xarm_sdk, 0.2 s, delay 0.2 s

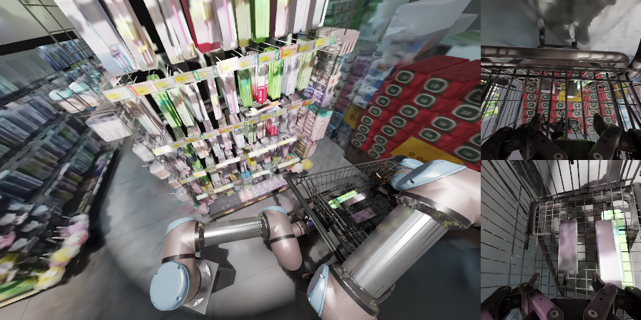R 599 -637 633, -28 -1 -96, 82 52 -25, 87. L 477 -346 564, 54 -84 -8, 84 54 0, 88. Camera 106 19 1564, 59 25 -77, 24 -96 -13
right.set_servo_cartesian([598.7, -636.6, 633.0, -165.6, -8.2, 120.5])
right.set_gripper_position(842)
left.set_servo_cartesian([476.5, -346.3, 563.7, -177.6, 85.4, 125.0])
left.set_gripper_position(850)

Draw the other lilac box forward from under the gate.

right.set_servo_cartesian([601.8, -636.2, 669.3, -165.8, -8.2, 120.5])
right.set_gripper_position(848)
left.set_servo_cartesian([467.2, -334.6, 557.4, -177.0, 85.2, 125.5])
